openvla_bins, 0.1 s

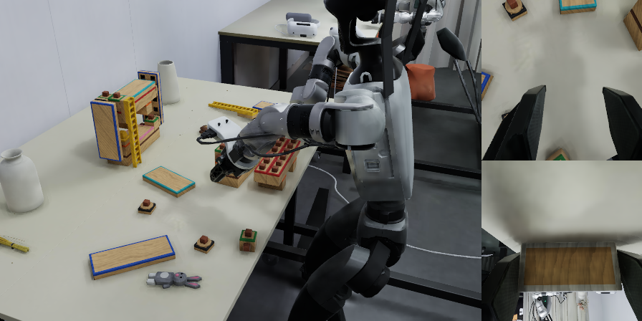R 216 -110 1464, 25 36 90, -92 -20 34, 63. L -39 27 983, -43 43 79, 74 -34 58, 42. Camera 638, 0 -87 -49

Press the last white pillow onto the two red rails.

128 128 128 128 128 128 70 128 128 128 128 128 128 128
